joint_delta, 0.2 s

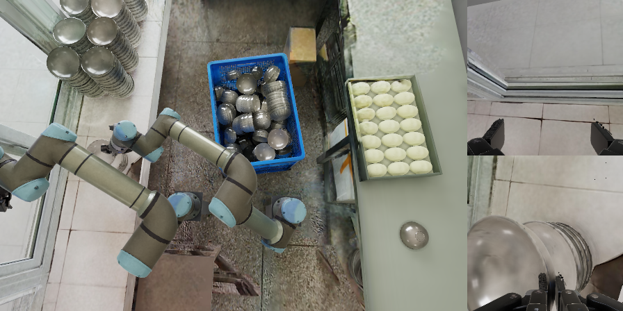R joints 150 -52 56 -121 -69 -126, 221 578 176, -10 53 -84, 18 -82 -54, 10. L joints 149 -100 75 -79 -61 -208, -2 781 434, -30 44 -85, 95 9 -29, 87. Camera -26 -24 1314, 22 4 -97, 5 -100 -3

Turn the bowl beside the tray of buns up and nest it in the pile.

R503505496499502500490
